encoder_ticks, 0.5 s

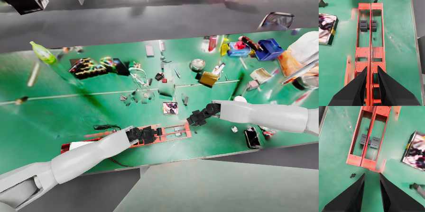R joints -44 -64 93 105 -6 -12 41, 347 -204 76, -10 41 -91, 96 28 2, 34. L joints 25 53 -79 -110 15 27 24, 294 55 65, 1 -57 -82, -100 -2 0, 25. Torso joints -274. Base. Head -8 66. Camera 168 50 848, 40 -6 -91, -14 -99 0
1545,1322,3102,3246,1982,1909,2511,34,2329,2655,1147,797,2215,2357,2324,25,-274,0,0,2048,1960,2797

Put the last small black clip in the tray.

1567,1298,3093,3251,2131,2073,2615,34,2329,2655,1147,797,2215,2357,2324,26,-274,0,0,2048,1960,2797
